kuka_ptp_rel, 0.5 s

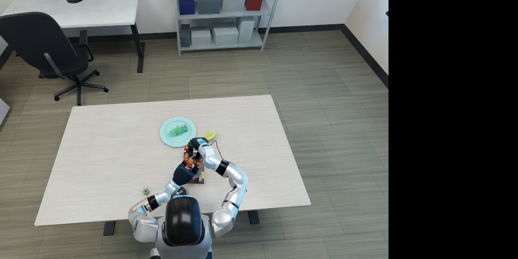R joints -90 -50 64 0 11 47 26, 345 -52 235, -39 59 -71, 89 44 -12, 8, tips -53 75 111, -48 89 118, -62 49 36. L joints -39 27 -52 -18 72 22 20, 292 -50 214, 69 -45 -56, 8 -72 69, 13, tips 0 71 122, 0 92 128, 42 42 54. Camera -154 -32 1215, 56 -3 -83, -7 -100 -1

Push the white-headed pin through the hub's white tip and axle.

R: PTP_REL {A1 0.07, A2 -0.23, A3 -0.10, A4 0.03, A5 -0.23, A6 -0.27, A7 -0.13}
R: GRIP(0.0)
L: PTP_REL {A1 -0.03, A2 0.30, A3 -0.37, A4 0.11, A5 -0.31, A6 0.14, A7 0.43}
L: GRIP(0.0)
